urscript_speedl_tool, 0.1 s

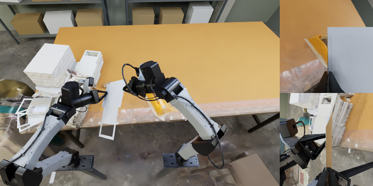R -53 556 409, -76 56 32, 62 77 15, 1. L -171 647 442, 70 39 60, 66 -67 -34, 1. Camera 947, 2 82 57, 100 -3 0

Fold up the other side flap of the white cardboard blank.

speedl(in_tool([-0.008, 0.012, 0.006, 0.06, 0.00, 0.00]), a=5) # right
rq_move(255) # right
speedl(in_tool([-0.011, -0.004, 0.003, -0.05, -0.03, -0.02]), a=5) # left
rq_move(255) # left
